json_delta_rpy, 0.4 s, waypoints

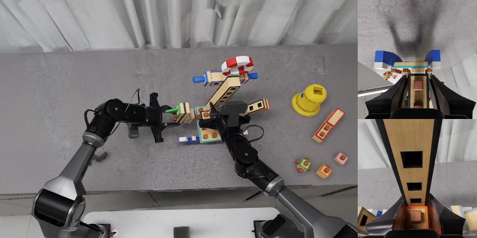R 370 -124 177, 92 19 -34, 14 -98 -16, 31. L 343 8 147, 21 -74 -64, 97 11 19, 31. Camera -6 -8 888, 42 1 -91, -2 -100 -2

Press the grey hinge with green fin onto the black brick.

{"right": {"position": {"x": -0.3, "y": -0.1, "z": 0.2}, "rotation": {"roll": 0.1, "pitch": 0.0, "yaw": 0.0}, "grip": 0.00}, "left": {"position": {"x": -1.7, "y": -4.0, "z": 3.4}, "rotation": {"roll": -1.1, "pitch": 1.0, "yaw": -0.5}, "grip": 0.00}}
